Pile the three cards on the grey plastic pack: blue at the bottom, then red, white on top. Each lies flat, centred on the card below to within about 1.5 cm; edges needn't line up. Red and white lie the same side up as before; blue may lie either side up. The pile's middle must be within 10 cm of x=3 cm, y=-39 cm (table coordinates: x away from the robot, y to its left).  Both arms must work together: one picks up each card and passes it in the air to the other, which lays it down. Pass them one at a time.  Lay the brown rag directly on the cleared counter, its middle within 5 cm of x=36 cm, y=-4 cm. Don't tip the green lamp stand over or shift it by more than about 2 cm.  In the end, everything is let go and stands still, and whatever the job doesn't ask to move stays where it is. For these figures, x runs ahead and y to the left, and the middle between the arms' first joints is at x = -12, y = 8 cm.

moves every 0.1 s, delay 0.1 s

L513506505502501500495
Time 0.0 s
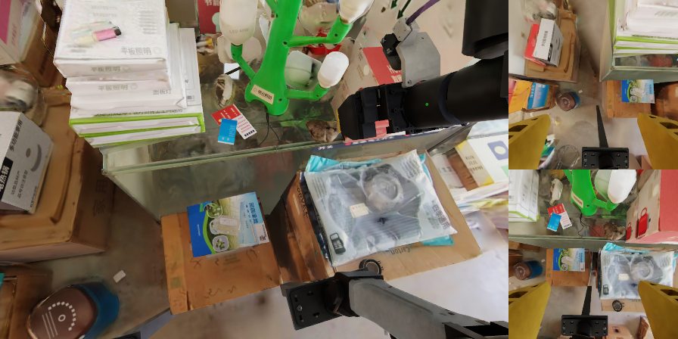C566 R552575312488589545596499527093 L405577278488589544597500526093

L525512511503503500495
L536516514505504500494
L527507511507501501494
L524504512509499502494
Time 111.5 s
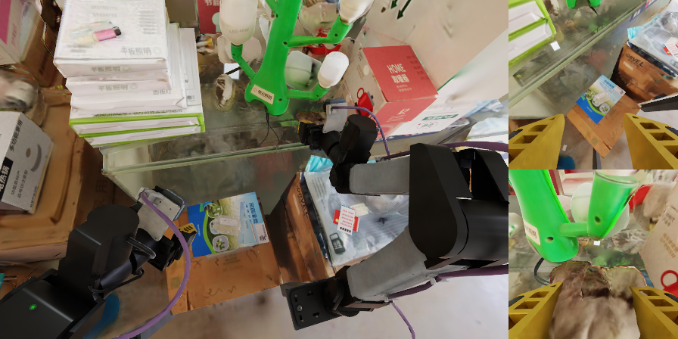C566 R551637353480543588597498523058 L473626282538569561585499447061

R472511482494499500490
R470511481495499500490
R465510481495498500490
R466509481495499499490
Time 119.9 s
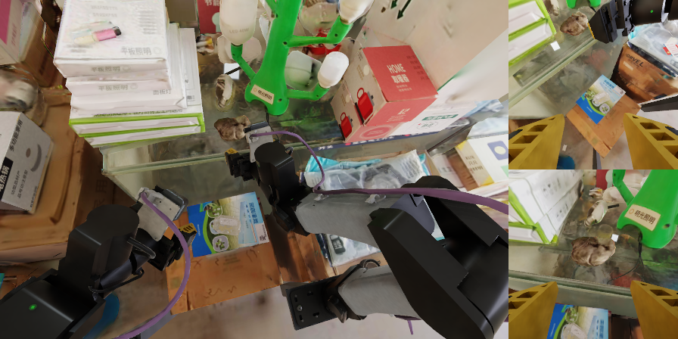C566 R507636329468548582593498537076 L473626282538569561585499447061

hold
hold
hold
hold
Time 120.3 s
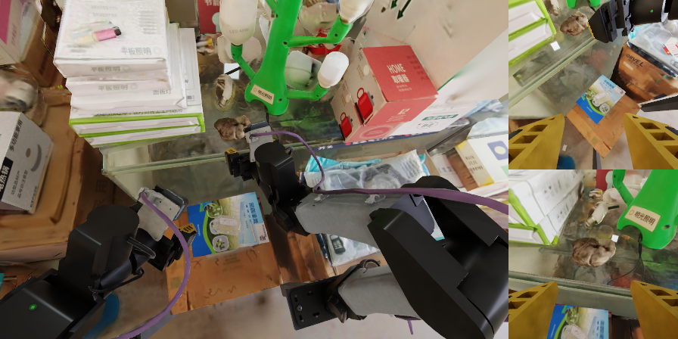C566 R507636330468547582593498537076 L473626282538569561585499447061

hold
hold
hold
hold
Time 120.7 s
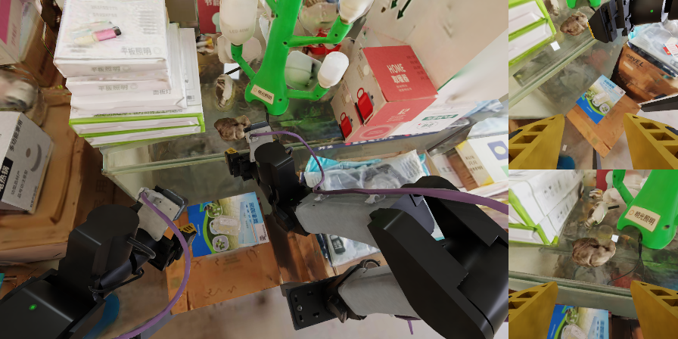C566 R507636330468547582593498537076 L473626282538569561585499447061

hold
hold
hold
hold
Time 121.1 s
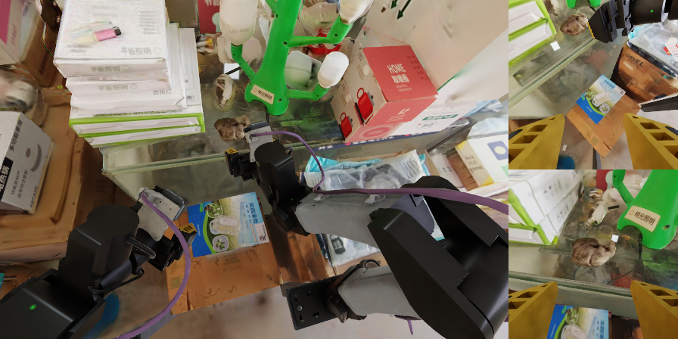C566 R507636330468547582593498537076 L473626282538569561585499447061

hold
hold
hold
hold
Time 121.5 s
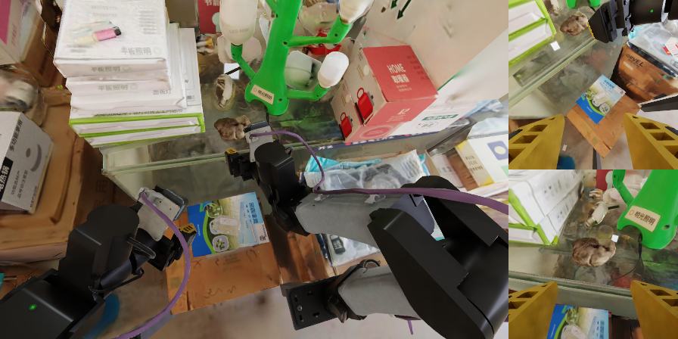C566 R507636330468547582593498537076 L473626282538569561585499447061

done
